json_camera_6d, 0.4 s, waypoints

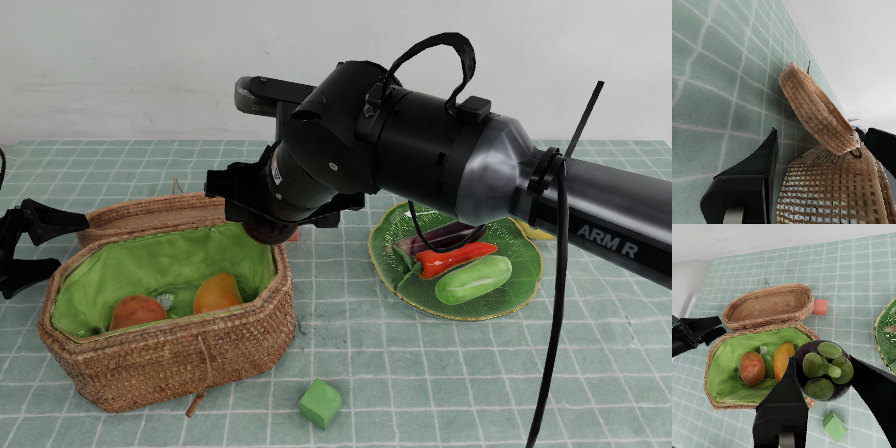R -67 -15 478, -34 21 92, 94 7 33, 59. L -357 27 600, 55 -9 83, 63 -61 -48, 93. Camera 517, 1 -74 -68
{"right": {"position": [-0.067, -0.015, 0.478], "rotation": [-0.002, -0.975, 0.223, 0.940, 0.074, 0.333], "gripper": 0.059}, "left": {"position": [-0.357, 0.027, 0.600], "rotation": [-0.554, -0.784, 0.279, 0.628, -0.614, -0.479], "gripper": 0.093}}

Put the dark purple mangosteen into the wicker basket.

{"right": {"position": [-0.134, -0.006, 0.474], "rotation": [-0.126, -0.976, 0.180, 0.880, -0.026, 0.474], "gripper": 0.048}, "left": {"position": [-0.356, 0.021, 0.597], "rotation": [-0.552, -0.792, 0.261, 0.613, -0.598, -0.517], "gripper": 0.094}}
